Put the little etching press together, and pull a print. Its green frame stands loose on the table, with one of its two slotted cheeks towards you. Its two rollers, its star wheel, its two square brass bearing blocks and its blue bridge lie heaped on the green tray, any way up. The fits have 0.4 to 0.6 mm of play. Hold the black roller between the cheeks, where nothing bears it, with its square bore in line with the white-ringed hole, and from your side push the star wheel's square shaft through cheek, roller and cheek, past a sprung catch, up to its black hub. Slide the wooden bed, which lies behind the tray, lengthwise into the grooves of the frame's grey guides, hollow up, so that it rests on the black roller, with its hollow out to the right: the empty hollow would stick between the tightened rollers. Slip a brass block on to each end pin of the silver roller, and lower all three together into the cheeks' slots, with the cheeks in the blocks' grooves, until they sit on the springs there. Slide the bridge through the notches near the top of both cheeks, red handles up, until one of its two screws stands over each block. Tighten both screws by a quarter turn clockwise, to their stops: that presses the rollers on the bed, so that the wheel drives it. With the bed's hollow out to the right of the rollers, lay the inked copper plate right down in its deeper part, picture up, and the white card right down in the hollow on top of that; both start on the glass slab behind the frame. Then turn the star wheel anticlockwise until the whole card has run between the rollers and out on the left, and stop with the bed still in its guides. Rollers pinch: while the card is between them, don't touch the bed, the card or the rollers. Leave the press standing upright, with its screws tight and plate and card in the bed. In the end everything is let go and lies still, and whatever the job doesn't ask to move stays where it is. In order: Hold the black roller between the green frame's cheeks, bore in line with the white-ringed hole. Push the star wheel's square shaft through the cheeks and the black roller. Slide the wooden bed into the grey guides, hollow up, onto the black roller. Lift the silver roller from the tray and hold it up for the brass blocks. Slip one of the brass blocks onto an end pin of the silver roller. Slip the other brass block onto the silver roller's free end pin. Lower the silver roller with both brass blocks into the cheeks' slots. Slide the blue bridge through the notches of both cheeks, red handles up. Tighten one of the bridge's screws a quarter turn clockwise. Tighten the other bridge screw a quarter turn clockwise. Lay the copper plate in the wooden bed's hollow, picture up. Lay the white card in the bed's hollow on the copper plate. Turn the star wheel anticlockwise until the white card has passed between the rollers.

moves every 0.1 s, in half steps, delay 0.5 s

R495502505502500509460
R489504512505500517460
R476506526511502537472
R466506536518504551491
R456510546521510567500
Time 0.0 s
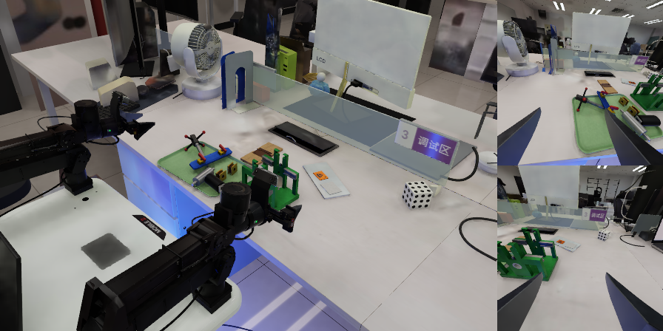C534 R523654444570520569571494430088 L420648541580509560560493420088

R451514553521516580500
R447514559520524585500
R446516558516530585500
R443518560510536582500
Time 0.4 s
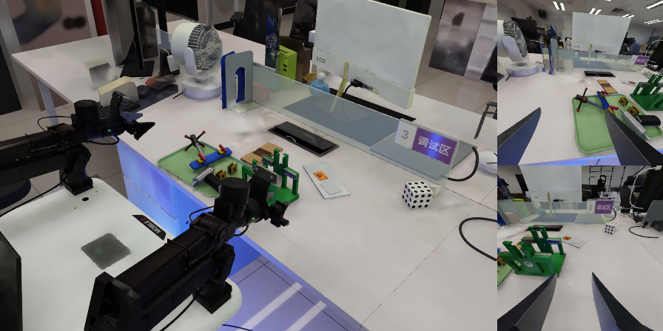C534 R518656450562531572573511432046 L420648541580509560560493420088

R443520560505540578500
R441520562500546573500
R438520563496550571500
R435522562491556564500
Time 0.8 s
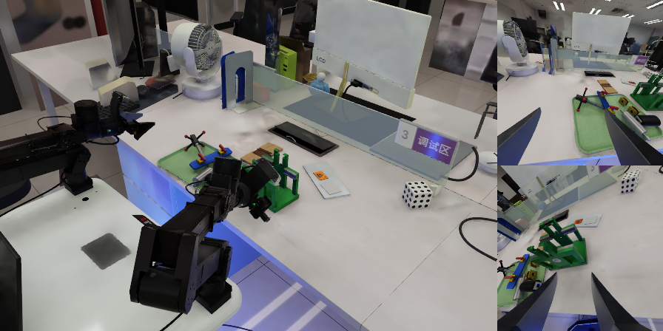C534 R507659461547553570551549429046 L420648541580509560560493420088

R433524562489560557500
R433524562484564548500
R433524562482566541500
R438524555484566531500
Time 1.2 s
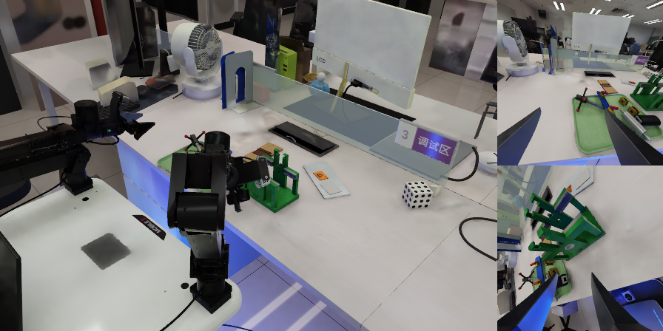C534 R495663474534574559505561421046 L420648541580509560560493420088

R442522547484564521500
R458522537485552511500
R472522527489542504500
R494522509492526498500
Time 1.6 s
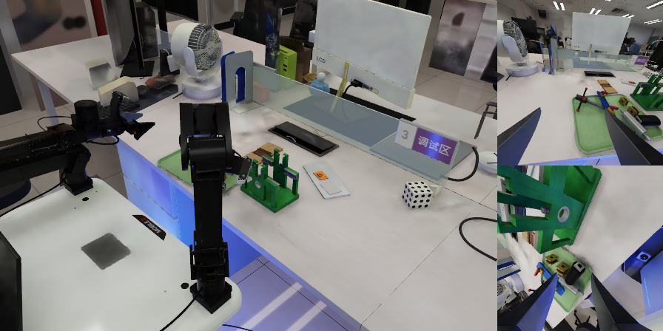C534 R481666488526588540458548423046 L420648541580509560560493420088

R506522499496512497500
R513512496497504495500
R511504498
R507500495
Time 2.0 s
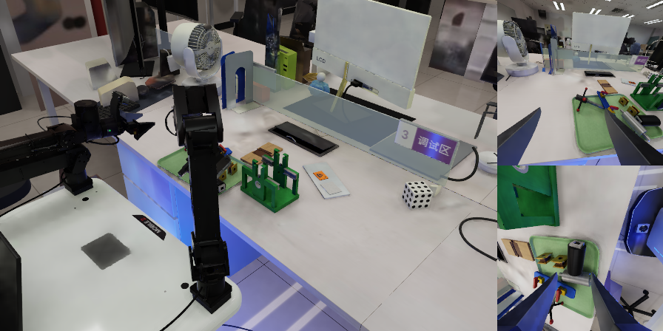C534 R471671498527593525431536438046 L420648541580509560560493420088

R507498495
R507498495
R507498495
R505498495
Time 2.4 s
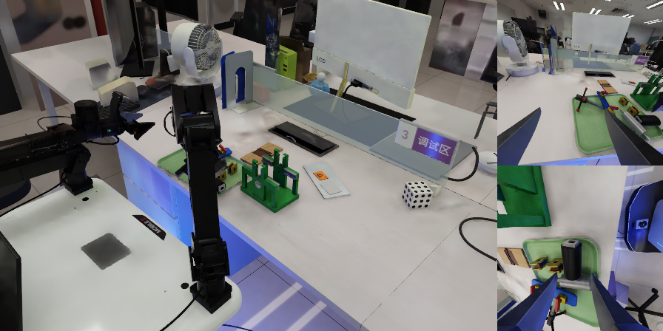C534 R471674499528594522428535441046 L420648541580509560560493420088

R503498496
hold
hold
hold
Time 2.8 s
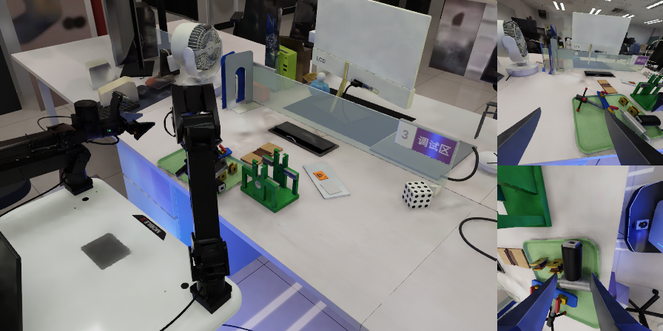C534 R472674499529593522428536441046 L420648541580509560560493420088

R505512505502500502500
R508526512503500505500
R511542515503500507500
R511550516501498506500
